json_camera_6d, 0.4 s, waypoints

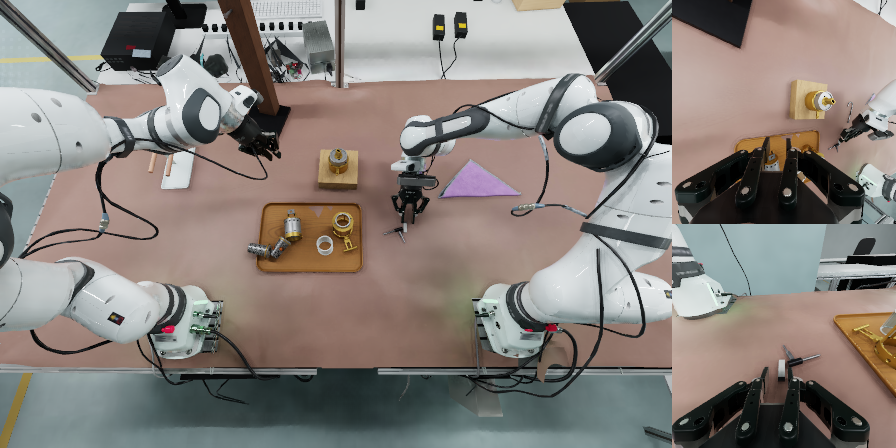R 262 -15 978, -5 97 26, -100 -6 3, 32. L -197 -217 842, 42 31 85, 91 -16 -38, 28. Camera 935, -1 -35 -94
{"right": {"position": [0.262, -0.015, 0.978], "rotation": [-0.049, 0.254, -0.966, -0.998, -0.060, 0.035], "gripper": 0.032}, "left": {"position": [-0.197, -0.217, 0.842], "rotation": [-0.018, -0.936, 0.351, 0.910, -0.161, -0.383], "gripper": 0.028}}

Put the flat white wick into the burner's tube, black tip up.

{"right": {"position": [0.260, -0.013, 0.982], "rotation": [-0.055, 0.247, -0.967, -0.997, -0.063, 0.040], "gripper": 0.018}, "left": {"position": [-0.197, -0.217, 0.842], "rotation": [-0.018, -0.936, 0.352, 0.910, -0.161, -0.382], "gripper": 0.028}}
